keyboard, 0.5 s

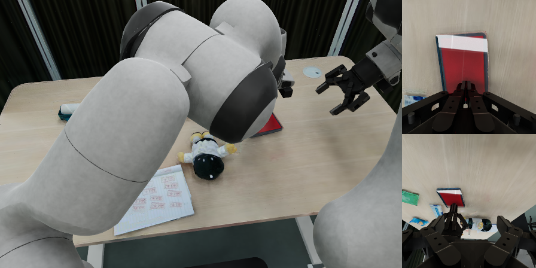R 366 594 663, -69 71 -11, 20 4 -98, 85. L 176 707 692, 0 100 0, 20 0 -98, 1. Camera 740, -1 74 67, 100 1 0

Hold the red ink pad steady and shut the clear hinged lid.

R> w1 L> f1 s1 x1
